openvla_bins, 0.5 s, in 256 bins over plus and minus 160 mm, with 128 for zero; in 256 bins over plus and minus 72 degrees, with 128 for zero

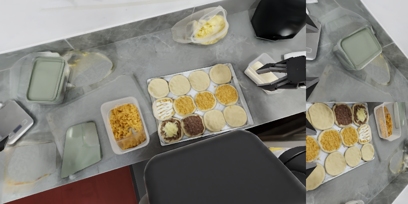R 372 -79 573, -68 11 73, 7 -98 21, 45. L -528 101 558, 16 -52 84, 85 51 15, 73. Camera 754, 0 -26 -97

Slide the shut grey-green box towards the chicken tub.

23 155 145 134 130 71 105 108 74 187 123 107 158 177
